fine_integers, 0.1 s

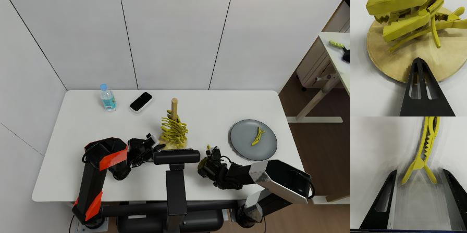R 186 -179 13, 61 7 -79, 10 -100 -1, 45. L 285 37 15, 54 -76 -37, -82 -57 -2, 0. Camera -151 5 953, 54 -2 -84, -1 -100 2
18643,-17947,1342,-29285,-1396,-10075,4510,28451,3656,1530,19897,-10531,13613,0

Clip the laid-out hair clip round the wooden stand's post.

18645,-17972,967,-29356,-1462,-9951,4178,27866,4243,-413,20508,-10724,12855,0
